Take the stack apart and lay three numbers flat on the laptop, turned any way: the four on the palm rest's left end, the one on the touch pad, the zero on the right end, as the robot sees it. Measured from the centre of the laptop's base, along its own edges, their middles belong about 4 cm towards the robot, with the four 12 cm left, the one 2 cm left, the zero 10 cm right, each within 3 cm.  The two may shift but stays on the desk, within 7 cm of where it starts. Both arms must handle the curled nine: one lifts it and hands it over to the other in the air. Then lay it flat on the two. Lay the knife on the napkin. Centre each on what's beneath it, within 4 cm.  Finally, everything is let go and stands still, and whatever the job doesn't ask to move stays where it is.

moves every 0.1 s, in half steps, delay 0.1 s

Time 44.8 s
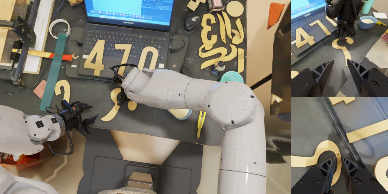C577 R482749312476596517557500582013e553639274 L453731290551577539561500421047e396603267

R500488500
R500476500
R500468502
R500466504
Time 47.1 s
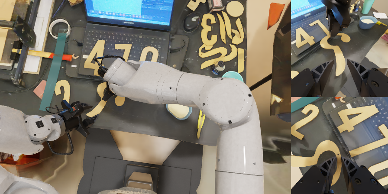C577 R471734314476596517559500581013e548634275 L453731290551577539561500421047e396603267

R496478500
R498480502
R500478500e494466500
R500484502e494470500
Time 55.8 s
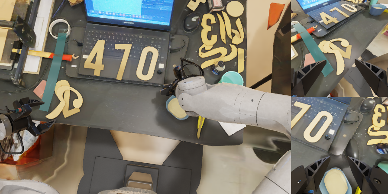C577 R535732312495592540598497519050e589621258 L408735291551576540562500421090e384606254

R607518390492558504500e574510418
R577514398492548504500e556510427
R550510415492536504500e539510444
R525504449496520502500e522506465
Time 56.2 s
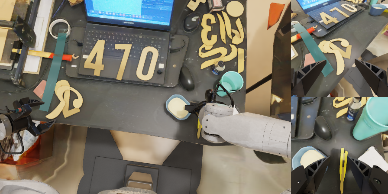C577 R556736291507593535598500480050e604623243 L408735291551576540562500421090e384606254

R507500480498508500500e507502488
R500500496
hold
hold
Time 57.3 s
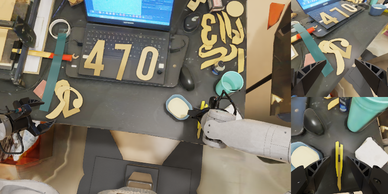C577 R558740287508594533597501474050e605625241 L408735291551576540562500421090e384606254

R498522506
R498520504
R500518502
R500518500
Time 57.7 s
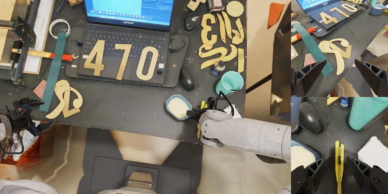C577 R558745288509594533597500475050e603628244 L408735291551576540562500421090e384606254

R500516500
R500510500
R500504502
R498502502500498500460
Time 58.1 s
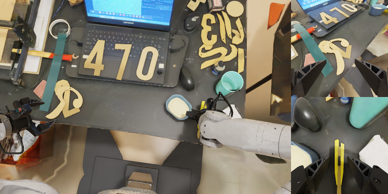C577 R558748288509594533597500475050e602629245 L408735291551576540562500421090e384606254

R498500502500498500460
R500500500500500500464
R500500500500500500477
R500500500500500500477
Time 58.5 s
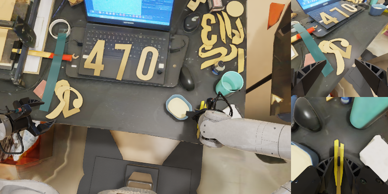C577 R558748288509594533597500476023e602629246 L408735291551576540562500421090e384606254

R500500502500500500477
R500488502
R500476500
R500470502
R500470500
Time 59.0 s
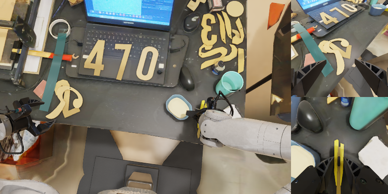C577 R558745288509594533597499476023e603628245 L408735291551576540562500421090e384606254

R500474500
R500488500
hold
hold
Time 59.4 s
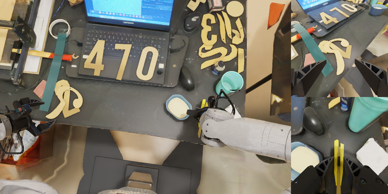C577 R557741288509594533597500476023e604625242 L408735291551576540562500421090e384606254

hold
R542500500500514500490e513496479
R626504496500548500490e533488440
R683508483500574500490e544490412
R651508476502562500490e534496424
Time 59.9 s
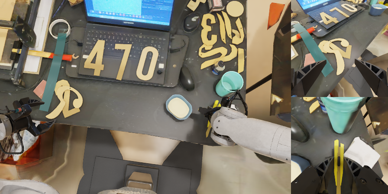C577 R573742287515594530589500454023e608624236 L408735291551576540562500421090e384606254

R567504487502526500490e514500463
R514500497
hold
hold
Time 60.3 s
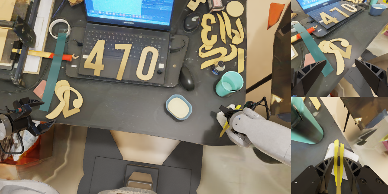C577 R587743285521594527579500438023e611624228 L408735291551576540562500421090e384606254

hold
R500508502
R500518500
R500516500
R500508502
R500504502500500500516
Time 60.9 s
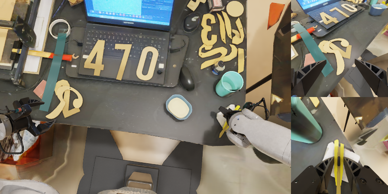C577 R587745284521594527579500439023e611625229 L408735291551576540562500421090e384606254

R500502502500500500516
R500488502500500500513
R500476502
R500472500500502500540
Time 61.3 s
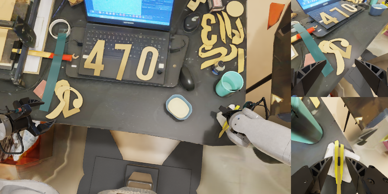C577 R587745285521594527579500439037e611625229 L408735291551576540562500421090e384606254

R500472500500502500540
R498472500500500500537
R498472500500500500519
R500472498500500500508
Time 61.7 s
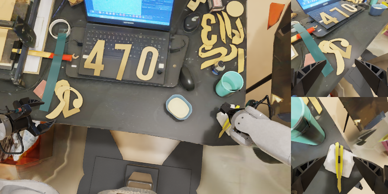C577 R587738285521594527579500438085e612623225 L408735291551576540562500421090e384606254

R500470500
R500470500
R500472500
R500484500
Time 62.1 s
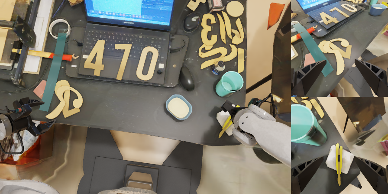C577 R587732285521594527579500438089e613622220 L408735291551576540562500421090e384606254

R500496500
hold
hold
hold
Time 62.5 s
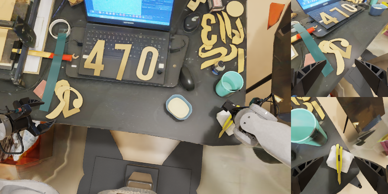C577 R587731285521594527579500438089e613621219 L408735291551576540562500421090e384606254

hold
hold
hold
hold
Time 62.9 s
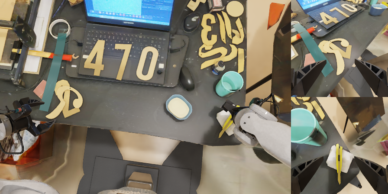C577 R587731285521594527579500438089e613621219 L408735291551576540562500421090e384606254

hold
hold
hold
hold
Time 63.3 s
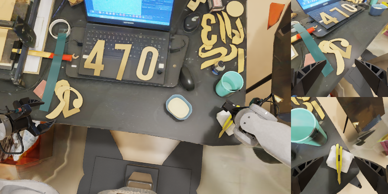C577 R587731285521594527579500438089e613621219 L408735291551576540562500421090e384606254

hold
hold
hold
hold
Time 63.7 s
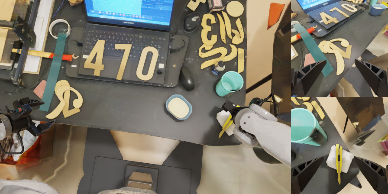C577 R587731285521594527579500438089e613621219 L408735291551576540562500421090e384606254

done
